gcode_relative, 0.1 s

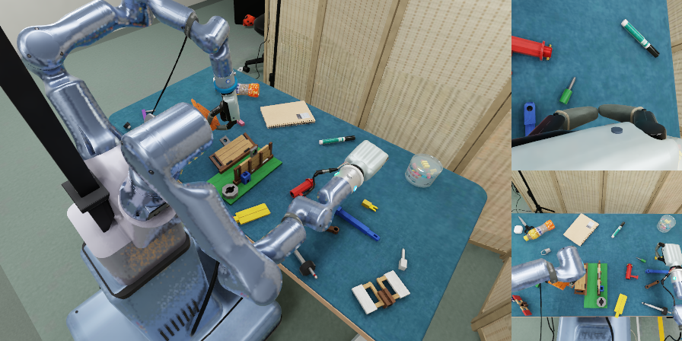R 507 -319 164, 41 40 -82, 90 -6 42, 0, tips -6 84 129, -3 111 135, -12 86 85, -30 85 81, -49 91 78. L 326 106 174, -69 40 -61, 58 -20 -79, 21, tips -8 72 134, -6 118 140, 5 86 86, 23 87 81, 41 93 79. Camera -130 -521 780, 49 47 -73, 68 -73 0

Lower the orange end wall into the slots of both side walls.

T2 G91 G1 X4.8 Y0.4 Z4.3 A-0.9 B-0.8 C-3.9 S0.0
